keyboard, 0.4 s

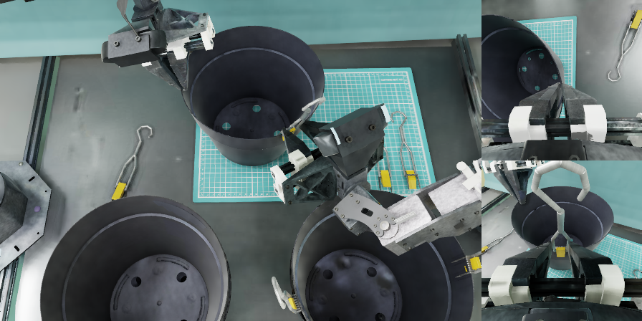R 69 553 324, -44 34 83, 89 1 46, 23. L -109 588 441, 24 93 -28, -97 24 -2, 1. Camera 767, -2 89 45, 100 2 0

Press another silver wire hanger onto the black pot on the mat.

R> f9 w2 x23 L> x1
